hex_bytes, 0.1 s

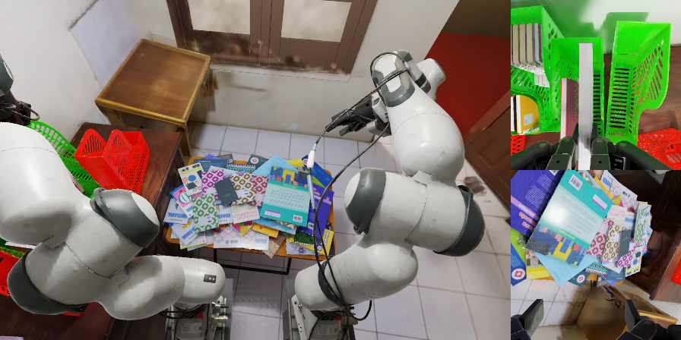R 290 723 650, -62 79 3, -75 -58 -30, 89. L -626 568 472, -23 97 -2, 21 7 98, 14. Camera 1129, 1 83 55, 100 -1 0

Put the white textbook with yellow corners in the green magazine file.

7FB7FD7FD8008008000007CC805873800800800FFF
